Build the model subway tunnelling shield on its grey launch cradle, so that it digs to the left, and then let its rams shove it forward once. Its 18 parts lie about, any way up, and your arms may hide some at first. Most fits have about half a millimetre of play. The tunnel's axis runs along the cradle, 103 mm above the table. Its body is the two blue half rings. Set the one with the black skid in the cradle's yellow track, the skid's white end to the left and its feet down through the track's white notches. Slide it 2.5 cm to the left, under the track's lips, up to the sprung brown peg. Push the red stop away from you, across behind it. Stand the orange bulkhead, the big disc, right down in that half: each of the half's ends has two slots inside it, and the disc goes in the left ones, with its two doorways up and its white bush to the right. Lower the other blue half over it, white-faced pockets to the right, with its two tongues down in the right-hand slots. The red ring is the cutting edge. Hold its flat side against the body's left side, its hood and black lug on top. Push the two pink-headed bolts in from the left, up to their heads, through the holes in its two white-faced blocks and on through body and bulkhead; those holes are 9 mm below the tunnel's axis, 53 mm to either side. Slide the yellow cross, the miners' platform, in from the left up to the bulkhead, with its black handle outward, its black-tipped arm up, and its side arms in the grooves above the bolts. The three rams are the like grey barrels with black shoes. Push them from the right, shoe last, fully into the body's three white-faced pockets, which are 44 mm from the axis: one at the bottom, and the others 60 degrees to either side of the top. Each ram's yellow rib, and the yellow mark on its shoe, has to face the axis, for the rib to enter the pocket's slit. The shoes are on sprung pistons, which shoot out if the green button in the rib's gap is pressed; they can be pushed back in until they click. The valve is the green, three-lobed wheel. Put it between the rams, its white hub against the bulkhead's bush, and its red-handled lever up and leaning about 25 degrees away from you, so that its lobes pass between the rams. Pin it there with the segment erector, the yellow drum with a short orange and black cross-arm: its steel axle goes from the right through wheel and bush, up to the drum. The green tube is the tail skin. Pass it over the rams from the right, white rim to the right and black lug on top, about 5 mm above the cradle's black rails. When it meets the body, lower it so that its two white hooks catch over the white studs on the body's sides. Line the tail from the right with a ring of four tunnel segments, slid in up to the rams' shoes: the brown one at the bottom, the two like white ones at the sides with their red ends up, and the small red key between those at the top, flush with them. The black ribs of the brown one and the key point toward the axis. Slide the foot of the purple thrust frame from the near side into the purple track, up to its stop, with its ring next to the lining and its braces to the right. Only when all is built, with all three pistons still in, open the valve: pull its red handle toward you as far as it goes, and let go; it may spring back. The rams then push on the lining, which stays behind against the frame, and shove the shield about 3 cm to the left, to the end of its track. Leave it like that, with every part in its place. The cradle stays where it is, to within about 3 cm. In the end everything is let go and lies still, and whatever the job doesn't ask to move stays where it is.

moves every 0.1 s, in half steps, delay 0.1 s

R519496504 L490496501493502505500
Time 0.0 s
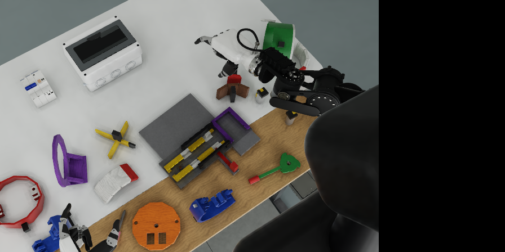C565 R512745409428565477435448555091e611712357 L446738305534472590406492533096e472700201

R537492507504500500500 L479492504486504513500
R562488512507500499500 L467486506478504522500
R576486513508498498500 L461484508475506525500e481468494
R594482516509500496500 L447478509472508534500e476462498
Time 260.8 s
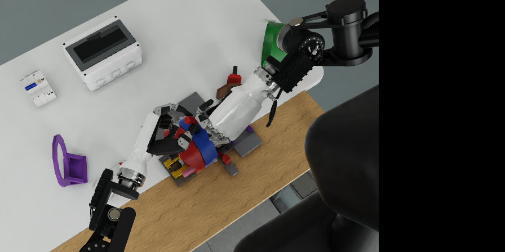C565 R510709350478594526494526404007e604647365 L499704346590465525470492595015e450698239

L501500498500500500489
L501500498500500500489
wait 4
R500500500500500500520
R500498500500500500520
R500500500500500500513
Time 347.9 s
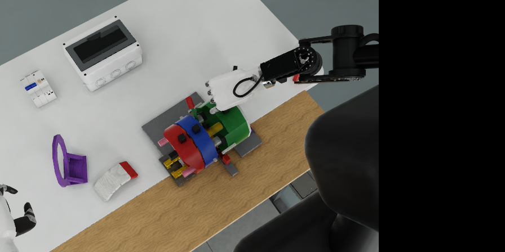C565 R522747378513598482421499439015e613676370 L409722309530560574433459561029e447653221

R486496488
R489496491497500501490
R489496491
R489496491
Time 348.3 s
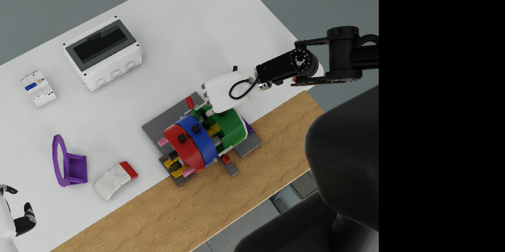C565 R520746376512597481421498439015e611676370 L409722309530560574433459561029e447653221

R487498490
R485498489
R486498488
R487498490
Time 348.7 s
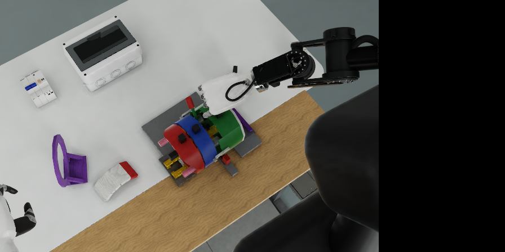C565 R518746375513597481421498439015e610676370 L409722309530560574433459561029e447653221

R487498490
R487498490
R488498489
R490498490
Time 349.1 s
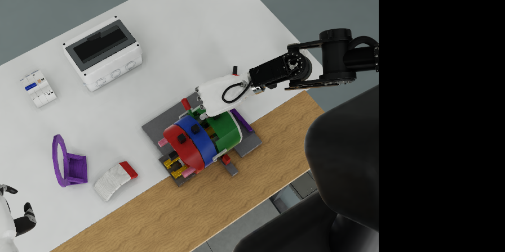C565 R516746374513597481421498439015e608677370 L409722309530560574433459561029e447653221

R493498492
R497498496
R497498496
R497498496
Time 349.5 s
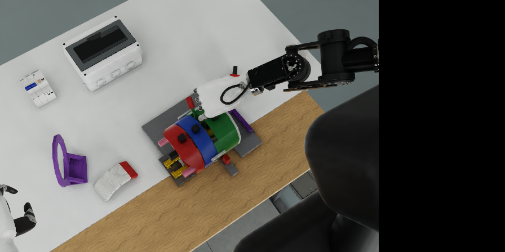C565 R516746373513597481421498439015e608677370 L409722309530560574433459561029e447653221

R497498496
R497498496
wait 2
R498500499
R498504499
R498506499
R501508498
R501508498
R501510498
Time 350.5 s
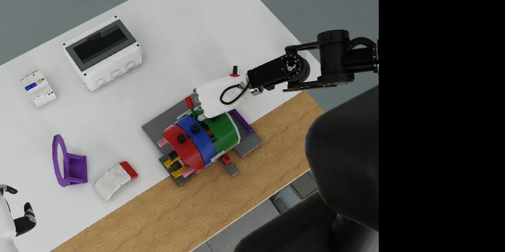C565 R515746373512597481421498439015e608677370 L409722309530560574433459561029e447653221

R501508498
R503506499
R503504499
R503504499
R503504499
R503504499
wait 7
R500500500500500500520
R499500502500500500520
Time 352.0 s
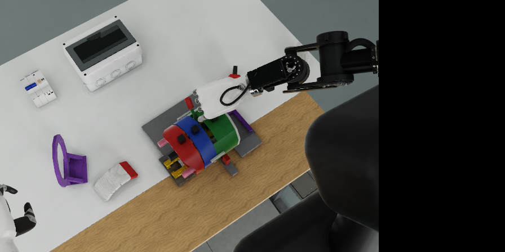C565 R515747373512597481421498439015e607678370 L409722309530560574433459561029e447653221

R499500502500500500515
R500498504502500501505
R500498504
R500498504
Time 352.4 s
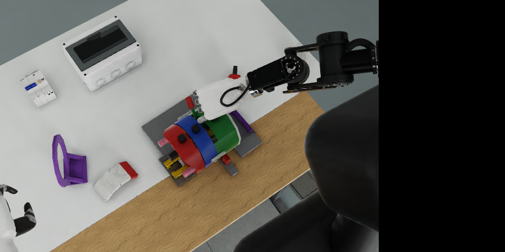C565 R515748372512597481421498438026e607678370 L409722309530560574433459561029e447653221

hold
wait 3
R491486511
R486472522
R480454532502502501500
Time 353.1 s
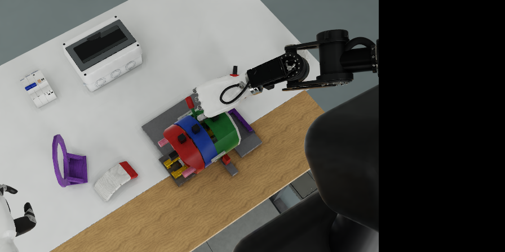C565 R515746374512597481421498438026e607677370 L409722309530560574433459561029e447653221

R479446541504504500500
R507474557513518501500
R535506568523532499500
R555550574523538499500
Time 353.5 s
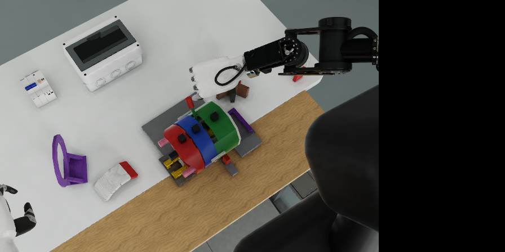C565 R514739385510599487416502446026e607674370 L409722309530560574433459561029e447653221

R553572573521540503500
R555586561519534504500
R551586547518528505500
R548580541518526505500
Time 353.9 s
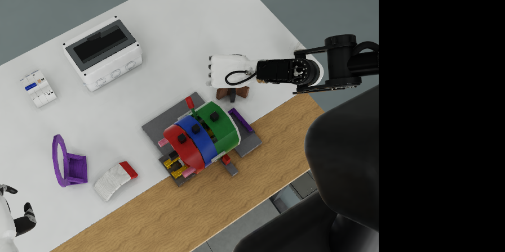C565 R524752399505600503404506471026e612681369 L409722309530560574433459561029e447653221

R545576534516526504500
R533570523511522504500
R524568514508518502500
R513558505504510500500
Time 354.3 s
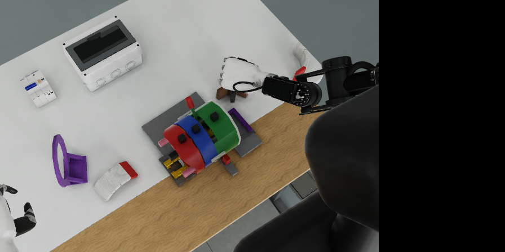C565 R532765407503599514401504489026e612691367 L409722309530560574433459561029e447653221

R507550499
R501528498
R500512496
R497504496
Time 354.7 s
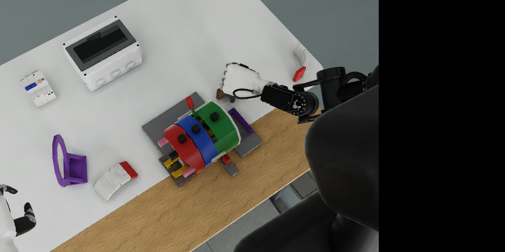C565 R533773408503599515400504492026e609696366 L409722309530560574433459561029e447653221

R499502497
R499502497
R500502496
hold
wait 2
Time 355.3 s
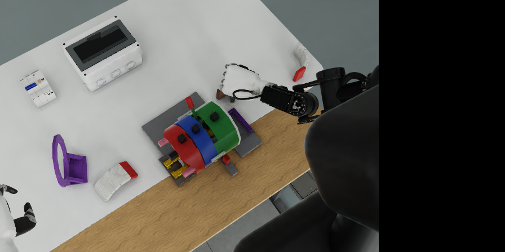C565 R533773407503599515400504492026e609697366 L409722309530560574433459561029e447653221

hold
R499514502
R499528502502502501500
R498536499
R499536497
R498528499
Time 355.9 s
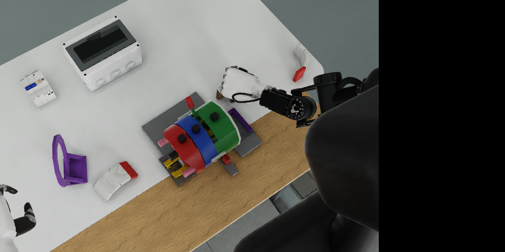C565 R533778408503599516400504493026e607700364 L409722309530560574433459561029e447653221

R498522499
R498512499
R499504497
hold
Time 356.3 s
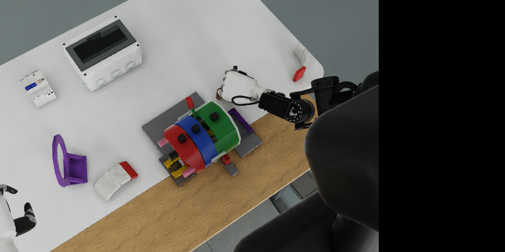C565 R533781408503599515400504493026e606702363 L409722309530560574433459561029e447653221

hold
hold
R499500502500500500471
R499500502500500500471
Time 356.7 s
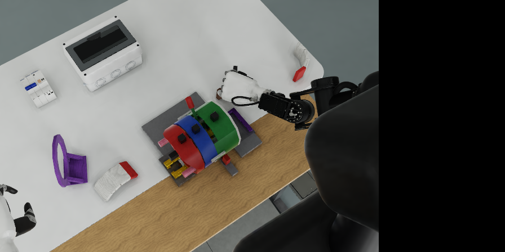C565 R533782408503599515400504493018e606702363 L409722309530560574433459561029e447653221

R498500499500500500491
R498500499499500502492
R498500499499500502492
R500500500500500500492
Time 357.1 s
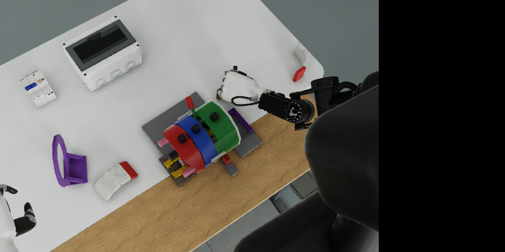C565 R533782407502599515400504492011e606702363 L409722309530560574433459561029e447653221

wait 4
R500480500
R500460500
R503440502492508507492
R505436498482518511492
